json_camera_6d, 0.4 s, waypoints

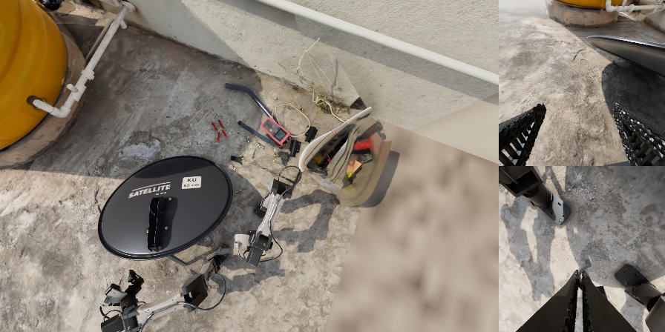R -6 397 1077, -31 27 91, 2 -96 29, 7. L -582 529 929, -59 -49 65, 69 -72 8, 94. Camera 1301, 0 -17 -99
{"right": {"position": [-0.006, 0.397, 1.077], "rotation": [-0.951, -0.107, -0.290, 0.020, -0.958, 0.287], "gripper": 0.007}, "left": {"position": [-0.582, 0.529, 0.929], "rotation": [-0.426, -0.491, -0.760, 0.688, -0.722, 0.080], "gripper": 0.094}}

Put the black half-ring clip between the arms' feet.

{"right": {"position": [0.059, 0.533, 1.161], "rotation": [-0.984, 0.006, -0.180, -0.038, -0.984, 0.174], "gripper": 0.000}, "left": {"position": [-0.582, 0.529, 0.929], "rotation": [-0.425, -0.491, -0.760, 0.688, -0.721, 0.081], "gripper": 0.094}}
